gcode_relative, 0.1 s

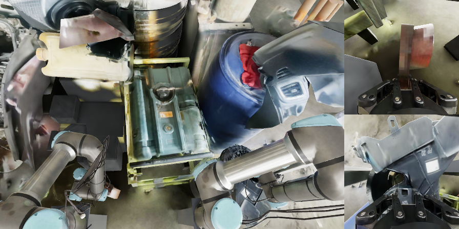R 219 -659 541, 0 1 -100, -33 94 1, 44. L 275 305 72, -5 -31 -95, -88 46 -11, 27. Camera 12 -9 1707, 46 -14 -88, -6 -99 12

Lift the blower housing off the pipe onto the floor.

T1 G91 G1 X-0.1 Y-0.1 Z0.7 A0.0 B0.0 C0.0 S3.2
T2 G91 G1 X0.0 Y0.0 Z0.0 A0.0 B0.0 C0.0 S0.0
